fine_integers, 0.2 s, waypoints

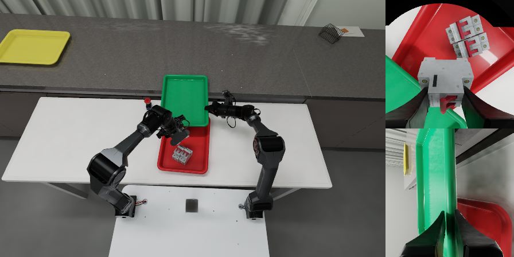R 470 -84 119, 38 81 -44, 0 -48 -88, 11. L 304 73 169, 20 -23 -95, -55 78 -30, 43. Camera -140 9 1001, 48 -1 -87, 1 -100 2
47018,-8426,11867,-20355,2426,-4038,1064,30380,7296,16882,-9035,28497,-4310,4304

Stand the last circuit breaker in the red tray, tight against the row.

47076,-8639,11847,-20362,2479,-4053,0,30072,9598,16108,-8531,27451,-1912,0
